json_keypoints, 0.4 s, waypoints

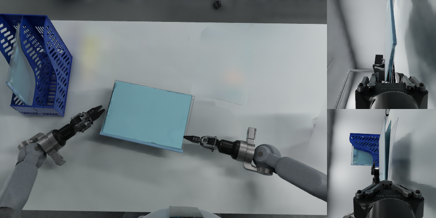R 347 -27 93, 24 97 -10, 1 -10 -99, 2. L 443 292 91, 61 -79 2, -2 -4 -100, 42. Camera 94 48 1249, 30 1 -96, 3 -100 0
{"right": {"points": [318.2, -142.5, 104.9, 347.2, -25.6, 104.1, 347.5, -27.8, 82.5]}, "left": {"points": [370.5, 387.3, 88.5, 442.8, 290.8, 59.3, 444.1, 293.1, 121.7]}}

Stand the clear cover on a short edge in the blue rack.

{"right": {"points": [320.9, -142.2, 108.9, 350.0, -25.4, 108.5, 350.3, -27.2, 88.6]}, "left": {"points": [373.5, 385.5, 72.4, 446.3, 289.3, 43.5, 446.8, 291.4, 106.5]}}
